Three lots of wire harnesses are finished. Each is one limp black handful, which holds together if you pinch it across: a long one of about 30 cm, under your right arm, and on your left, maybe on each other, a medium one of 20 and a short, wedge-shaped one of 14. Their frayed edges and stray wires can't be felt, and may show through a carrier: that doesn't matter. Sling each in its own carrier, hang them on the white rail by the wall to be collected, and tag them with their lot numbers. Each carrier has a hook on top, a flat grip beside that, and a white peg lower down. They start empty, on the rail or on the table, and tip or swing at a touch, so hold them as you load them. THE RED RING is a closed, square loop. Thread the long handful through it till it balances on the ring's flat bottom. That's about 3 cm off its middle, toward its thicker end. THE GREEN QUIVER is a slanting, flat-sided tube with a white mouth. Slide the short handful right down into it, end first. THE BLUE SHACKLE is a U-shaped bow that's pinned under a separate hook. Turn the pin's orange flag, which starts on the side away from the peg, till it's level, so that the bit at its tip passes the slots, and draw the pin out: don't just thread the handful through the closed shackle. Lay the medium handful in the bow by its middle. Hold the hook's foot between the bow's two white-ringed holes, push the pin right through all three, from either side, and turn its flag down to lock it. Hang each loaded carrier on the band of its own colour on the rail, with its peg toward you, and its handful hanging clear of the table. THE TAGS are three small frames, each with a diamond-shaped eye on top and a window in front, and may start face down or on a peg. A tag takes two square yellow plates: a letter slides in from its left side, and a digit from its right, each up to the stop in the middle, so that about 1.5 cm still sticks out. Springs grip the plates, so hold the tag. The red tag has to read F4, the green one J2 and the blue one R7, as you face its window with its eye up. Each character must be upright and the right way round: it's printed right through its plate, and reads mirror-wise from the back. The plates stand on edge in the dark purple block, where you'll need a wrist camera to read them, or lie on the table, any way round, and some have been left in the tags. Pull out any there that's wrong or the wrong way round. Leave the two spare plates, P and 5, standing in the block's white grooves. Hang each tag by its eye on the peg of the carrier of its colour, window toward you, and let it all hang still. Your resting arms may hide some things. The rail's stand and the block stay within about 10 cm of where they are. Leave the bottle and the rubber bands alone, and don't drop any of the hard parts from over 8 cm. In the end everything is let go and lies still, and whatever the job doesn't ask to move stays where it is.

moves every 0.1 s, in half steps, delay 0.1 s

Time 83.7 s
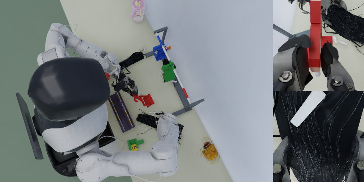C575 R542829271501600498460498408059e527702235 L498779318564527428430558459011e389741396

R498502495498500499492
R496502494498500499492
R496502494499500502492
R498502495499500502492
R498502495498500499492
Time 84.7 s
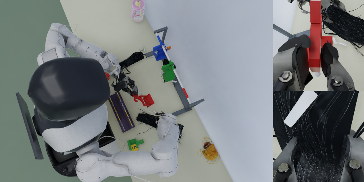C575 R541829271500600498460498408042e527702235 L498779318564527428430558459011e389741396

R498500495500500500495
R498500495499500502506
R498500495
hold
hold
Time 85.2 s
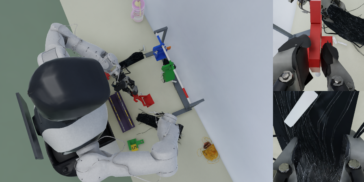C575 R541829271500600498461498408041e527701234 L498779318564527428430558459011e389741396

hold
R501476498
R500450500
R507432509
R508430512
R508430512
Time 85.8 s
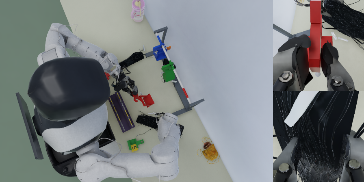C575 R540820269499600496461496408041e526695232 L498779318564527428430558459011e389741396

R508430512
R508428512
R506428511
R513426505505496498500
R518424499504492500500
